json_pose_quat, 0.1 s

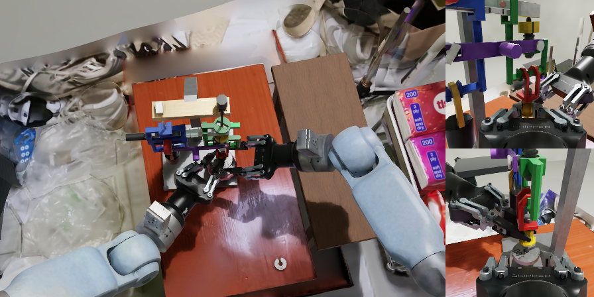R 470 -47 100, 21 83 -51, 97 -24 0, 46. L 473 -40 138, 70 -66 -26, -68 -73 0, 18. Camera 108 6 1352, 30 -4 -95, -13 -99 0
{"right": {"position": [0.470, -0.047, 0.100], "rotation": [0.304, -0.687, -0.534, -0.388], "gripper": 0.046}, "left": {"position": [0.473, -0.040, 0.138], "rotation": [0.225, 0.740, -0.290, 0.564], "gripper": 0.018}}

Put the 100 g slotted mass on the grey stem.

{"right": {"position": [0.471, -0.047, 0.094], "rotation": [0.304, -0.686, -0.534, -0.390], "gripper": 0.000}, "left": {"gripper": 0.000}}
